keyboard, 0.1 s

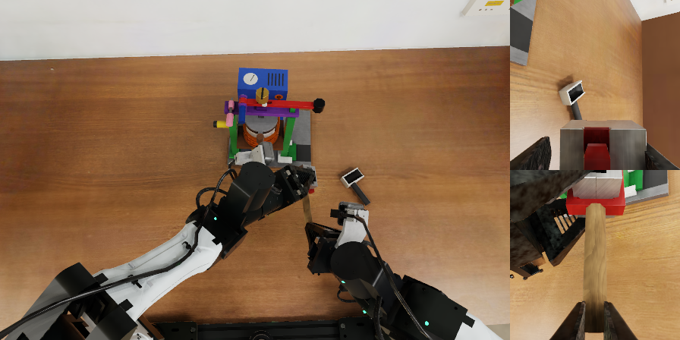R 116 629 131, -39 61 69, 87 50 5, 13. L 100 639 237, 72 45 52, 50 -86 5, 55. Camera 787, 1 93 37, 100 -1 0

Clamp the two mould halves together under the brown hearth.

R> x13 L> a2 r1 s1
